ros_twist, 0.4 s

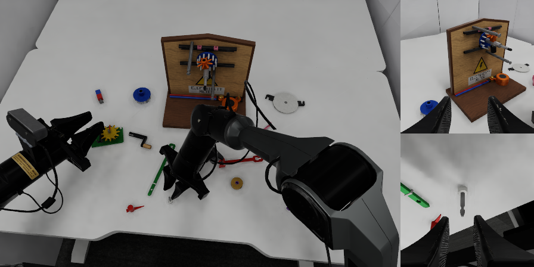R 228 43 60, -36 36 -86, -70 -72 -1, 20. L 296 204 219, 82 -54 -17, -55 -84 0, 31. Camera 16 -43 702, 50 5 -87, 10 -99 0

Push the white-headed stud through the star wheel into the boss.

right_twist: {linear: {x: -0.006, y: 0.003, z: -0.013}, angular: {x: 0.02, y: 0.02, z: -0.01}}
right_gripper: {position: 0.021}
left_twist: {linear: {x: 0.000, y: 0.000, z: 0.000}, angular: {x: 0.00, y: 0.00, z: 0.00}}
left_gripper: {position: 0.032}
